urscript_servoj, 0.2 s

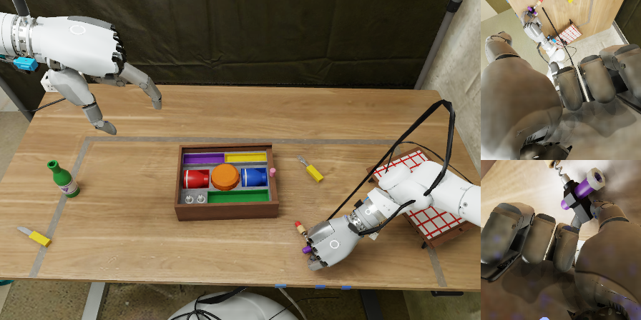R joints 17 -69 -108 -97 -117 34 -61, 360 -213 20, 32 19 -93, 36 -93 -6, 12, tips -59 -154 224, -57 -175 225, -31 -147 129, -10 -149 125, 9 -156 118. L joints -5 70 40 -95 -29 -58 -57, 418 157 483, -1 -29 -96, 43 -87 26, 68, tips -60 126 220, -59 207 221, -20 149 122, 1 151 118, 20 157 110. Camera 26 -13 889, 59 0 -80, -1 -100 0
servoj([0.3005, -1.2057, -1.8794, -1.6885, -2.0490, 0.5884, -1.0674]) # right
rq_move(222) # right
set_thumb([-0.059, -0.154, 0.224]) # right
set_index([-0.057, -0.175, 0.225]) # right
set_middle([-0.031, -0.147, 0.129]) # right
set_ring([-0.010, -0.149, 0.125]) # right
set_little([0.009, -0.156, 0.118]) # right
servoj([-0.0856, 1.2217, 0.6980, -1.6583, -0.5013, -1.0146, -1.0030]) # left
rq_move(72) # left
set_thumb([-0.060, 0.126, 0.220]) # left
set_index([-0.059, 0.207, 0.221]) # left
set_middle([-0.020, 0.149, 0.122]) # left
set_ring([0.001, 0.151, 0.118]) # left
set_little([0.020, 0.157, 0.110]) # left

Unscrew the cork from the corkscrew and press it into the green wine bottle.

servoj([0.3431, -1.2409, -1.8700, -1.7412, -2.0390, 0.6372, -1.0736]) # right
rq_move(255) # right
set_middle([-0.031, -0.147, 0.130]) # right
set_little([0.009, -0.156, 0.117]) # right
servoj([0.0249, 1.2561, 0.6728, -1.6851, -0.4167, -0.9651, -0.8318]) # left
rq_move(79) # left
set_middle([-0.020, 0.150, 0.122]) # left
